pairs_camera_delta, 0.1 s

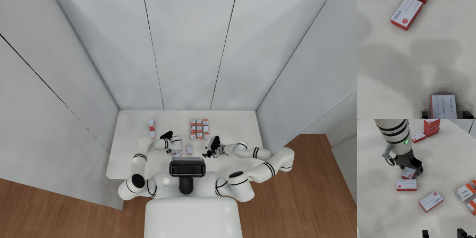R 189 224 1295, -47 20 86, 46 -77 43, 49. L -50 234 1447, -13 29 95, 83 -50 26, 58. Camera 1396, -2 -50 -87

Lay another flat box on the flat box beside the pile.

R: position x=+0 y=+0 z=+0 rotation rx=-0.1 ry=+0.0 rz=+0.0 grip=+1 | L: position x=-1 y=+3 z=+8 rotation rx=-0.1 ry=+0.1 rz=-0.2 grip=-3
